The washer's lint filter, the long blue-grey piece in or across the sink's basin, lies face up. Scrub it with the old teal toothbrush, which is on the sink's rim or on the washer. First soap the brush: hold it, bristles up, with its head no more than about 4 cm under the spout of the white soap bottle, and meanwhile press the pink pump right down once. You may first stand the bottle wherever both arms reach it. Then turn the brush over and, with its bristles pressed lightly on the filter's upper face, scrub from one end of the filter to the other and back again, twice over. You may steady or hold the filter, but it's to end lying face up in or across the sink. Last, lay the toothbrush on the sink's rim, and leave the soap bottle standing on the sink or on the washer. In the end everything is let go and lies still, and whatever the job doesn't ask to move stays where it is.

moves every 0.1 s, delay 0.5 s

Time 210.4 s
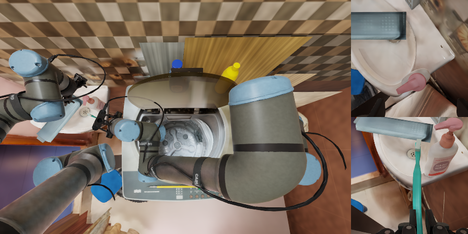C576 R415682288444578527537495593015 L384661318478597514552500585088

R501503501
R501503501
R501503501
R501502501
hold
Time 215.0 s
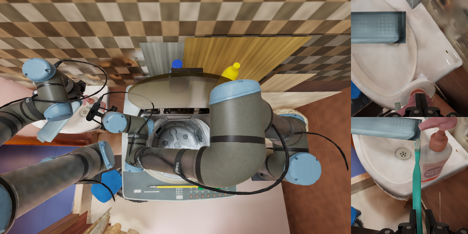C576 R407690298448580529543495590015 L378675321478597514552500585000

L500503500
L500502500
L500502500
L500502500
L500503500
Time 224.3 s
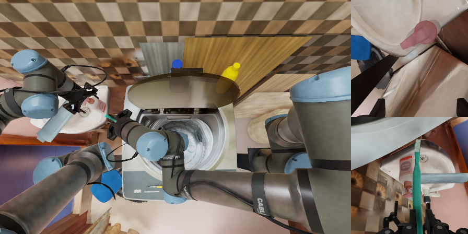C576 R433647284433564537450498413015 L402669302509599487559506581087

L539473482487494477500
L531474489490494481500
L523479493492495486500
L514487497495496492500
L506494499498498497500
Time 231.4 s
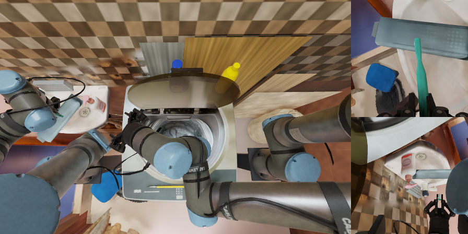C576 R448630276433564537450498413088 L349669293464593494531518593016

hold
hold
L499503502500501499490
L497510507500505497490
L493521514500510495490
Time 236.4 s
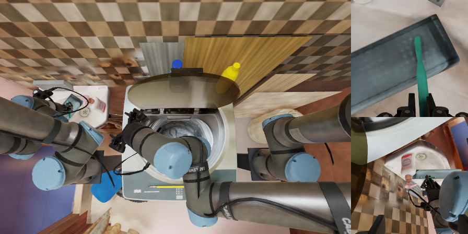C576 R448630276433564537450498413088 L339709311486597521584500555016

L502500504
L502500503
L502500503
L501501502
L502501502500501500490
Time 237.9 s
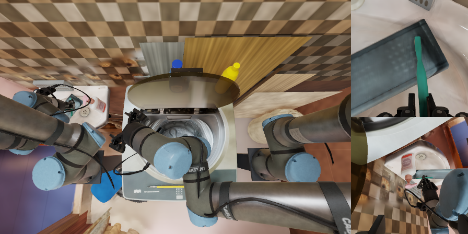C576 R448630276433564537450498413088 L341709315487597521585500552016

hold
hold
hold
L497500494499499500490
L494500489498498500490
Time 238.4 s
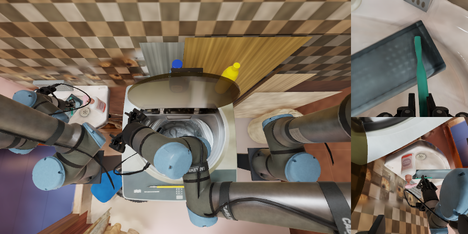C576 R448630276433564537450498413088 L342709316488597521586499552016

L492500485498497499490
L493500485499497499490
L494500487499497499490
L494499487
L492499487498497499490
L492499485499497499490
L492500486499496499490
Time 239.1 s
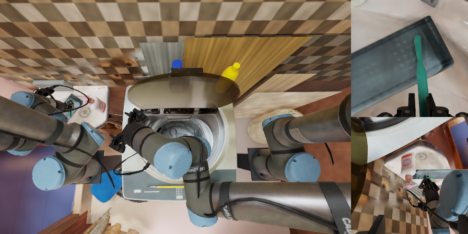C576 R448630276433564537450498413088 L339709312488598519584500554016

L493500487
L493499488499497499490
L493499486498497499490
L492499485498497499490
L492500485498497499490
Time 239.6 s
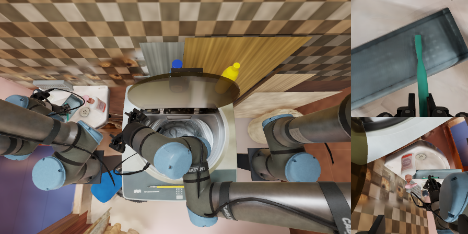C576 R448630276433564537450498413088 L336709306489598516582500558016

L493500487499497499490
L493500487499497499490
L493499487499497499490
L493499486499497499490
L492499486499497499490
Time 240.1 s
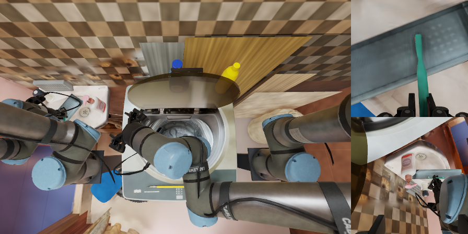C576 R448630276433564537450498413088 L332709300489599514579500561016

L493500487499497499490
L493500487499497499490
L492500487499497499490
L492499485499497499490
L492499486498497499490
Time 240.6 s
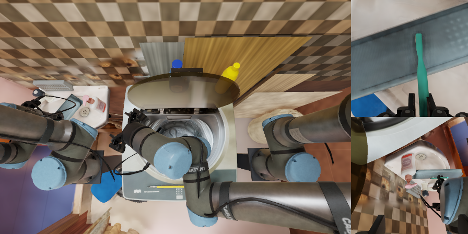C576 R448630276433564537450498413088 L329709294490599512576500565016

L493499487499497499490
L493500488499497499490
L492500487499497499490
L492500486499497498490
L491499485499497498490
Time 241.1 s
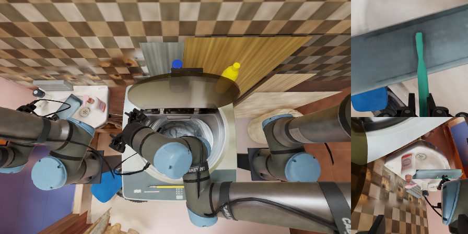C576 R448630276433564537450498413088 L325709287492599509573500569016

L492499487
L492499488499498499490
L492499487499497499490
L491499486498496499490
L492500486499497499490
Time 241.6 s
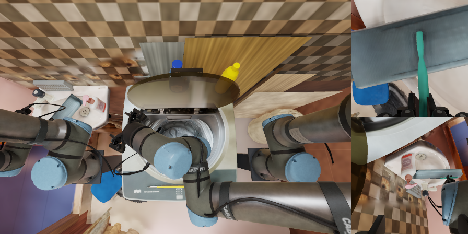C576 R448630276433564537450498413088 L322709281494600507569499572016

L492500488499497499490
L493500487
L492499487499497499490
L491499486499497499490
L491499486498496499490
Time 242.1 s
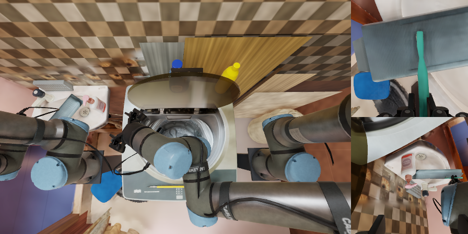C576 R448630276433564537450498413088 L318708276495600505566499575016

L492499488499497499490
L493499487499497499490
L492499487499497499490
L491500486499497499490
L491500486499497498490
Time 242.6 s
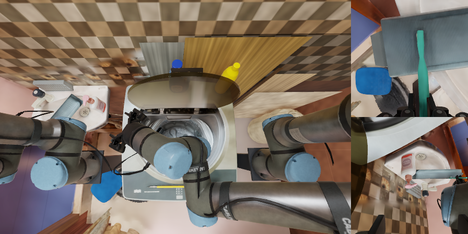C576 R448630276433564537450498413088 L315708270497600503563499578016

L493500488499497498490
L499500498499500499490
L505501507
L509501513500503500490
L510502514500503499490
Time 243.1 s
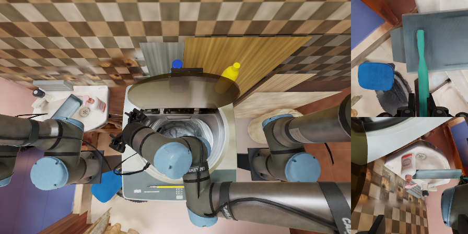C576 R448630276433564537450498413088 L311708264498600501559500581016

L507501511
L507501511500502500490
L507501511500503500490
L509502514500503500490
L510502514500503499490
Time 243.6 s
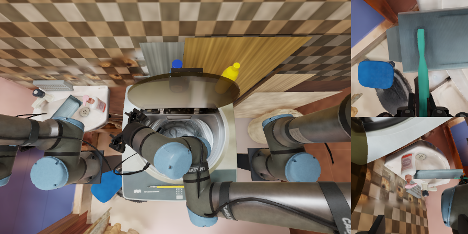C576 R448630276433564537450498413088 L312708266500600501560500580016

L507502510
L507501510500503500490
L507501511499503500490
L510500514499504500490
L509501514499503499490
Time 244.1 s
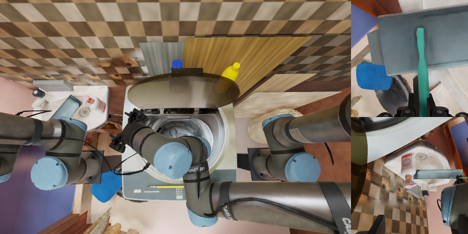C576 R448630276433564537450498413088 L315709271500600501563500577016

L507501510
L506501511500502500490
L508500511500503500490
L510500514500503500490
L510501513500503499490
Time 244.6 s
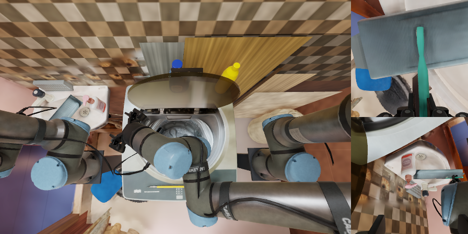C576 R448630276433564537450498413088 L319709277500600500567500574016

L506500510
L506501511500503499490
L507501512
L509501515500503500490
L509500514500503500490
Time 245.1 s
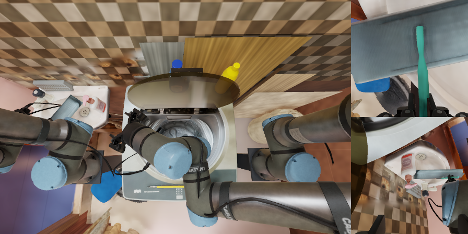C576 R448630276433564537450498413088 L323709282501600499570500572016

L507500511
L506501510499502500490
L507501511499503499490
L509501514499504499490
L509501514500503499490
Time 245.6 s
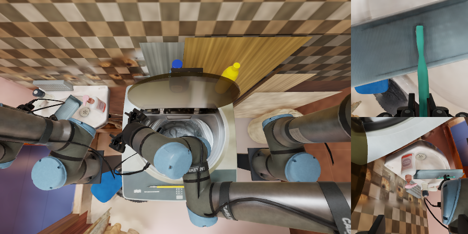C576 R448630276433564537450498413088 L326709288501600499573500568016

L507501511
L507501510500502500490
L508500512500503500490
L509501514500504500490
L508501514500503499490
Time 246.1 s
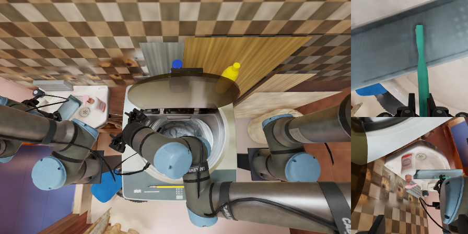C576 R448630276433564537450498413088 L329709293502600498576500565016

L506501510
L506500511499502500490
L508501512499503500490
L509501514499504500490
L509501514500503499490
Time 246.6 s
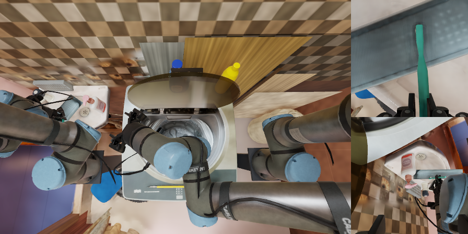C576 R448630276433564537450498413088 L332710298502600498579500562016

L506501510
L507501511500502499490
L507501511500503500490
L509501515500503500490
L509501514500503500490
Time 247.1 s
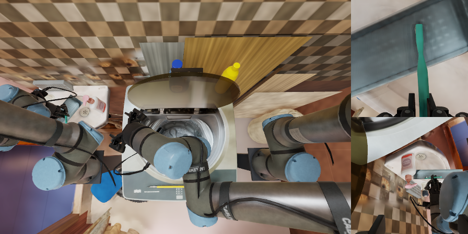C576 R448630276433564537450498413088 L336710304502600497581500558016

L506501511
L507501510499502499490
L507501511499502499490
L509501514499503499490
L508501514500503500490
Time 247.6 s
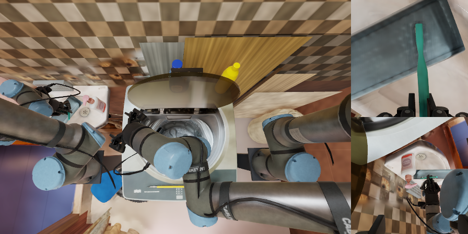C576 R448630276433564537450498413088 L339710310502600497583500555016

L507501511
L501500500499500500490
L495500491499498499490
L492500485498498499490
L493500485499497499490
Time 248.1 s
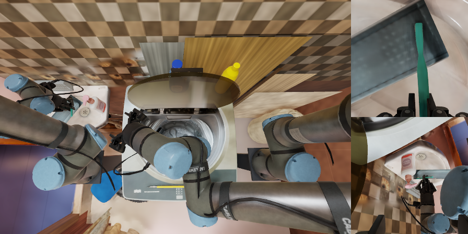C576 R448630276433564537450498413088 L342710314503600496585500552016

L493499486
L493499486499497499490
L492499487499497499490
L492500485498496499490
L492500485498497499490
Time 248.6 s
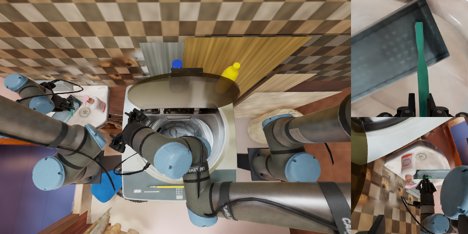C576 R448630276433564537450498413088 L341710312504600494585500553016

L493500486499497499490
L493499487499497499490
L493499486499497499490
L493499486498497499490
L492499485499497499490
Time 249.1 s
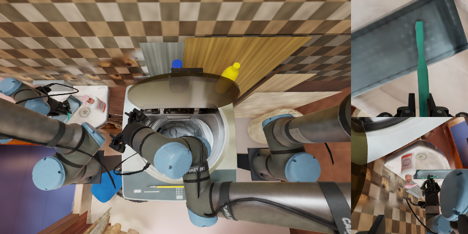C576 R448630276433564537450498413088 L337710307505600493582500557016

L493499486499497499490
L493500486499497499490
L493500487499497499490
L492500486499497499490
L492499485499497499490
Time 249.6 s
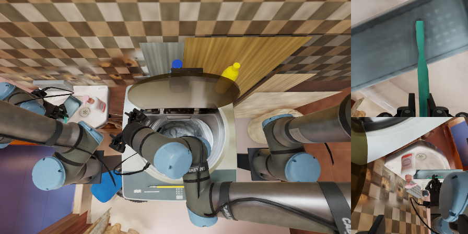C576 R448630276433564537450498413088 L334710300507599491579500561016

L493499486498497499490
L493499486498497499490
L493500487499497499490
L492500486499497499490
L492500486499497499490
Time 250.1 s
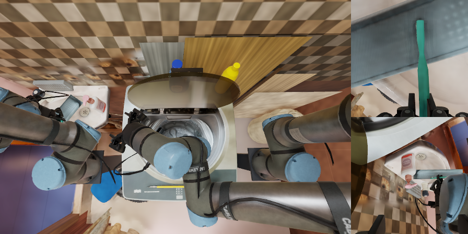C576 R448630276433564537450498413088 L330710294509599490576500565016

L493499487499497499490
L492499487499497499490
L492499486499497499490
L491499485499497499490
L491499486499497499490
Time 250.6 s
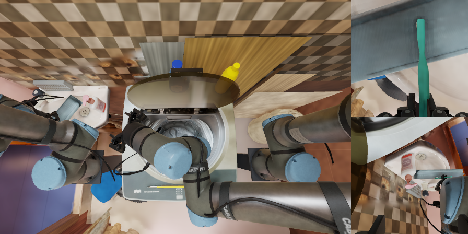C576 R448630276433564537450498413088 L327710287512599488573500568016

L492499488499497499490
L492500487499497499490
L492500486499497499490
L492500486499497498490
L492500486499497498490
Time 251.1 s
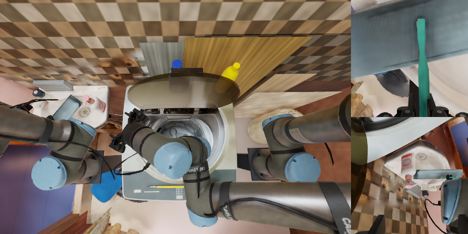C576 R448630276433564537450498413088 L323709281514598487570500572016

L493500487499497499490
L493500487499497499490
L492500487499497499490
L491500486499497498490
L492500486499497498490
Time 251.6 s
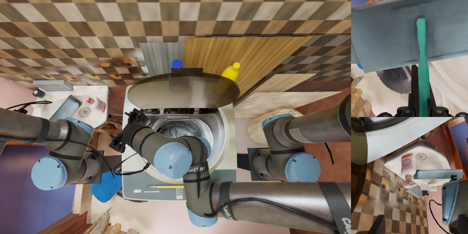C576 R448630276433564537450498413088 L319709276516598486567500575016

L493500487499497499490
L493500487499497499490
L492500486499497499490
L492500486499497498490
L492500486499497498490
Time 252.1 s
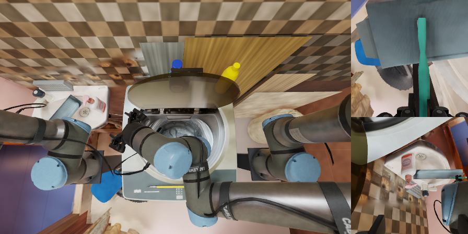C576 R448630276433564537450498413088 L315709269519597485562499578016

L492500487499497498490
L499501497499499499490
L505501507499502500490
L510502514500503500490
L509502513500503499490
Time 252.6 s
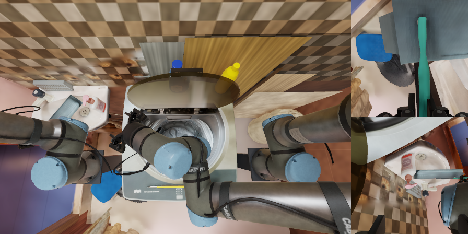C576 R448630276433564537450498413088 L312708263522596485559499581016

L507501510
L507501511500503499490
L508501512500503500490
L509502514500503500490
L510502514499503500490
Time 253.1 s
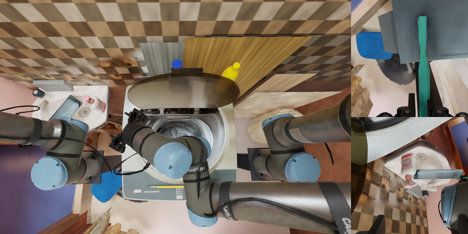C576 R448630276433564537450498413088 L313709264522596484560500580016

L507502511
L507501511500503500490
L507501511500502499490
L509501514500503499490
L509500514500503499490
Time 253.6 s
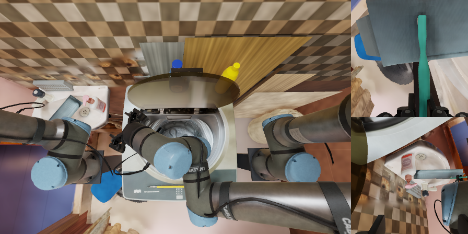C576 R448630276433564537450498413088 L316709270522596482563500577016

L507501510
L507501510500502500490
L507501512500502500490
L509500515500503500490
L509500514500503499490
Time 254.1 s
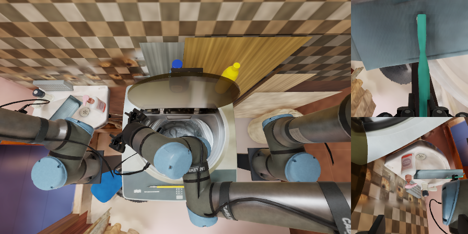C576 R448630276433564537450498413088 L320709276522596481567500574016

L507501510499503500490
L506501511499503500490
L507501512
L509500514500503499490
L509501514500503499490
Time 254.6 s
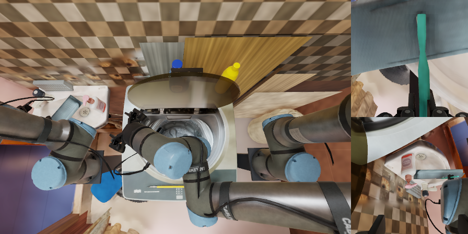C576 R448630276433564537450498413088 L323709281521596480570499572016

L507501510
L507501510500502500490
L508501511500503500490
L509501515500504499490
L509501515500503499490
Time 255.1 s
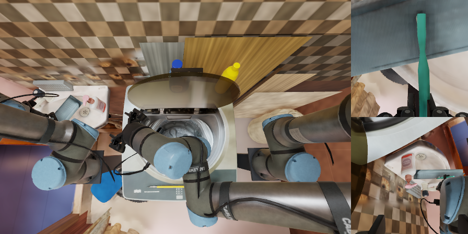C576 R448630276433564537450498413088 L326710286521595478572500569016

L506501511
L507501510499502500490
L507501511499503500490
L509501514499504500490
L508501514500503499490
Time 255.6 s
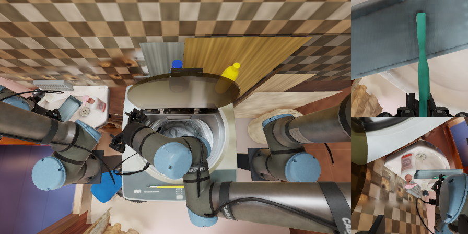C576 R448630276433564537450498413088 L330710292520595477576500565016

L507501510
L507500510500502499490
L508501511500503500490
L509501515500503500490
L509501514499503500490
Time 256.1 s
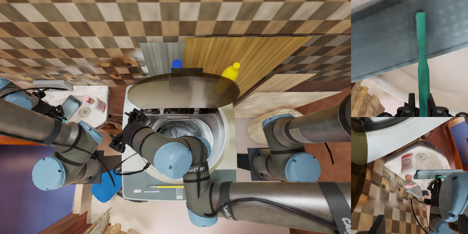C576 R448630276433564537450498413088 L333710297519595475578500562016

L506500511
L506501510499502499490
L507501511500502499490
L509501514500503499490
L509501514500504500490
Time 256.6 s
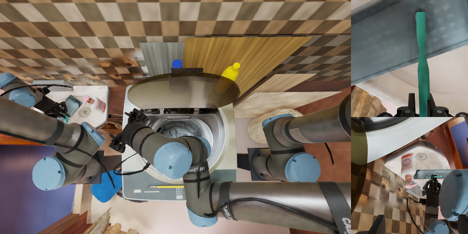C576 R448630276433564537450498413088 L337710303519595474581500559016

L506501511
L507501511
L507501511499502500490
L509501514
L508501514499503499490
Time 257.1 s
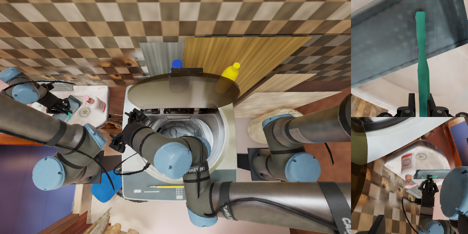C576 R448630276433564537450498413088 L339710308518595473583500555016

L507501511
L504486506507502503490
L501471502514501508490
L501463508519500512490
L502467514519499511490
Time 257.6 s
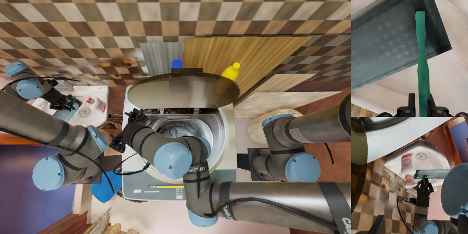C576 R448630276433564537450498413088 L342710314517594472585500552016

L503481512512500507490
L501492505505500503490
hold
hold
hold
